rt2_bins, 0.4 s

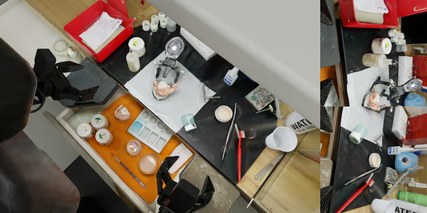R 269 -214 77, 81 14 -57, 17 -99 -2, 95. L 260 227 58, 79 -12 -60, -13 -99 2, 95. Camera 151 -185 761, 25 23 -94, 69 -73 0

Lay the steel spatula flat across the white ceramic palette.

0 155 123 120 123 152 139 69 128 128 128 128 128 128 0
